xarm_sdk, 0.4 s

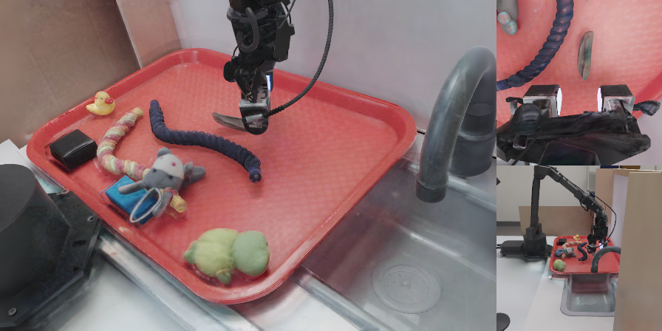R 283 -59 52, -2 -1 -100, 77 64 -2, 36. Camera 16 -388 323, 44 62 -65, 71 -68 -18
arm.set_servo_cartesian([282.8, -59.1, 52.3, -179.0, -0.3, 129.5])
arm.set_gripper_position(553)

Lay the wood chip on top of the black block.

arm.set_servo_cartesian([284.9, -59.6, 34.7, -179.4, 0.1, 129.4])
arm.set_gripper_position(555)
